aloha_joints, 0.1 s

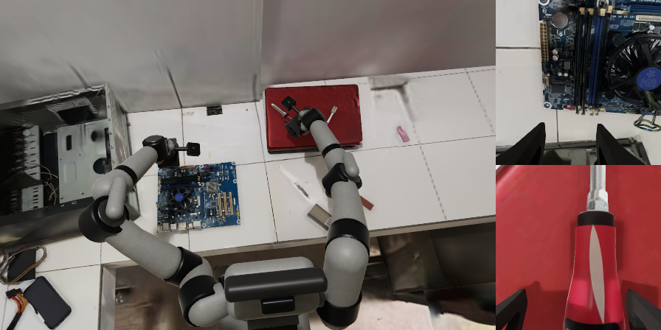R joints -52 11 -42 -36 16 38 -34, 619 -190 90, 33 19 -92, 63 -78 6, 71. L joints 40 149 48 -112 53 21 -52, 466 281 171, 0 0 -100, -100 -3 0, 35. Camera -33 45 1291, 38 -2 -92, -9 -100 -1
[0.692, 2.607, 0.842, -1.957, 0.927, 0.358, -0.902, 0.39, -0.904, 0.196, -0.731, -0.629, 0.283, 0.664, -0.596, 0.79]

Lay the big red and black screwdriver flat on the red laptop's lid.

[0.692, 2.607, 0.842, -1.957, 0.927, 0.358, -0.902, 0.40, -0.999, 0.407, -0.950, -0.901, 0.618, 0.768, -0.478, 0.80]
